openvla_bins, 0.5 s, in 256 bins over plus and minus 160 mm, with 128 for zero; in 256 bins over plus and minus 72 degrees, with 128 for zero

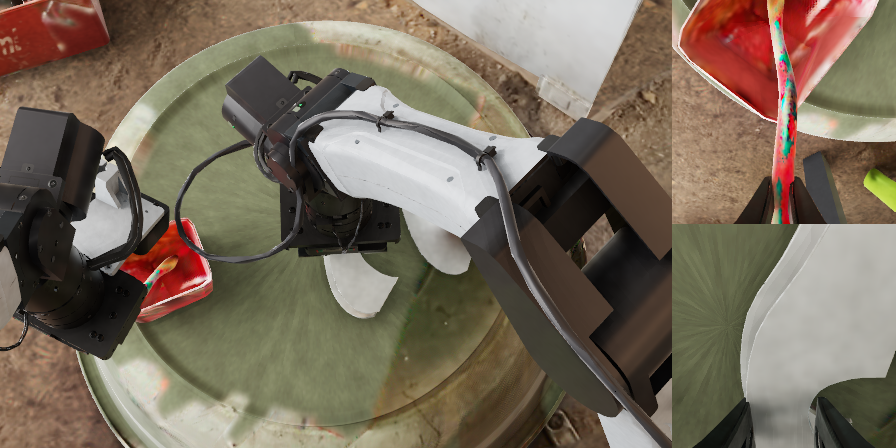R 8 15 875, 6 33 94, 100 -6 -4, 31. L -201 80 785, 4 32 95, 90 41 -17, 9. Camera 1043, -4 -34 -94

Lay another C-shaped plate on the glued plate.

128 128 128 128 128 128 0 128 128 128 128 128 128 18
